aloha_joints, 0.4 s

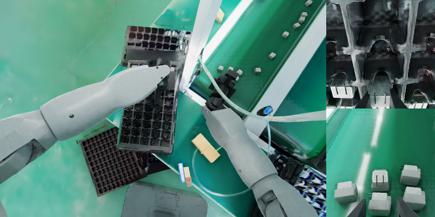R joints -44 -18 74 49 -76 11 -46, 793 -147 12, 86 -30 -42, -33 -94 -1, 29. L joints 67 35 -90 -79 -41 -34 63, 668 131 127, 17 2 -98, -7 100 0, 17. Camera 404 68 918, 20 5 -98, 19 -98 -1
[1.177, 0.619, -1.562, -1.382, -0.711, -0.599, 1.098, 0.19, -0.767, -0.308, 1.288, 0.861, -1.319, 0.199, -0.810, 0.32]

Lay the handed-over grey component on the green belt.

[1.219, 0.647, -1.538, -1.441, -0.644, -0.599, 1.166, 0.11, -0.736, -0.392, 1.245, 1.150, -1.453, 0.016, -0.853, 0.34]
